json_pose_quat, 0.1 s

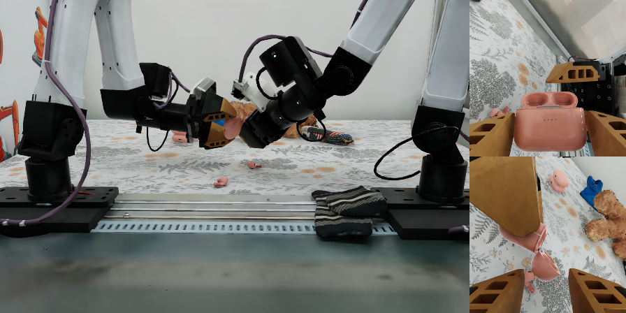R 200 -21 90, 75 47 -46, 66 -56 50, 37. L 215 27 95, -9 -99 -12, -63 -4 78, 60. Camera -617 -5 263, 96 3 -27, 3 -100 0
{"right": {"position": [0.200, -0.021, 0.090], "rotation": [0.009, 0.714, 0.468, 0.520], "gripper": 0.037}, "left": {"position": [0.215, 0.027, 0.095], "rotation": [0.634, 0.696, -0.278, 0.192], "gripper": 0.060}}

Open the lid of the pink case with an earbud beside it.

{"right": {"position": [0.181, -0.044, 0.098], "rotation": [0.013, 0.723, 0.474, 0.503]}, "left": {"position": [0.225, 0.028, 0.100], "rotation": [0.629, 0.698, -0.279, 0.196], "gripper": 0.050}}
